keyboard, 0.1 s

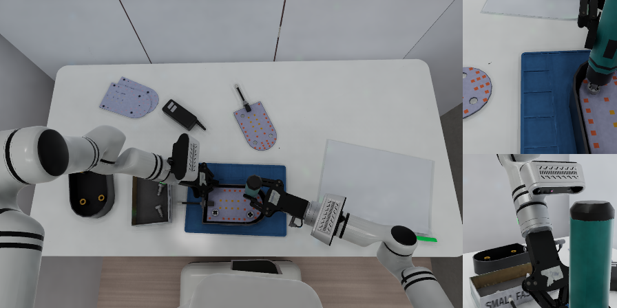R 27 729 124, -89 24 39, 41 0 91, 32. L -72 802 155, 58 82 -2, -3 0 -100, 3. Camera 852, -3 96 29, 100 3 0

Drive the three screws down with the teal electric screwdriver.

R> f1 x32 L> x3
